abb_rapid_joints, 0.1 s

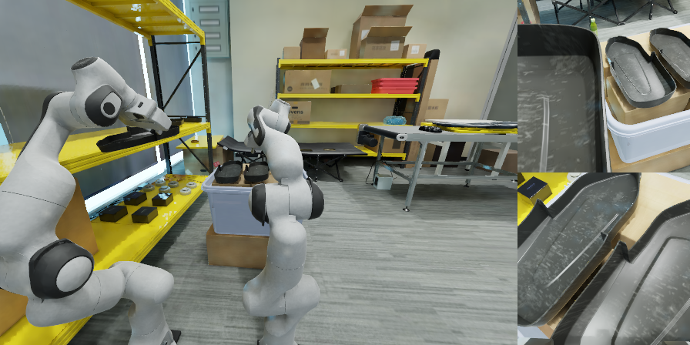R joints 13 -9 -6 -84 21 96 17, 522 -121 704, 31 42 -86, 62 -77 -15, 49. L joints -10 -54 3 -99 0 91 54, 219 238 841, 70 -14 -70, -26 -96 -6, 13. Camera -520 -225 943, 94 9 -32, 10 -100 0
T_ROB_R: MoveAbsJ [13.3,-9.4,-6.3,-83.8,21.3,96.4,16.8], vmax, fine, tool0;
T_ROB_R: g_MoveTo 49.5;
T_ROB_L: MoveAbsJ [-9.8,-54.0,3.0,-99.5,-0.5,90.9,53.8], vmax, fine, tool0;
T_ROB_L: g_MoveTo 12.8;

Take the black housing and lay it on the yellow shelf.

T_ROB_R: MoveAbsJ [11.6,-13.2,-2.6,-92.1,13.2,105.7,33.0], vmax, fine, tool0;
T_ROB_R: g_MoveTo 50.6;
T_ROB_L: MoveAbsJ [-0.7,-49.2,5.1,-90.8,7.3,86.0,47.9], vmax, fine, tool0;
T_ROB_L: g_MoveTo 0.0;
